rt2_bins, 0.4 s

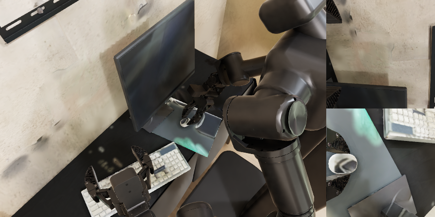R 318 -4 32, 23 54 -81, 92 -39 0, 38. L 265 441 452, 89 -36 -27, -38 -93 0, 105. Camera -27 570 1062, 38 -44 -82, -77 -63 -2

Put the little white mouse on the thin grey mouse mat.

0 129 128 126 128 128 129 110 128 128 128 128 128 128 0
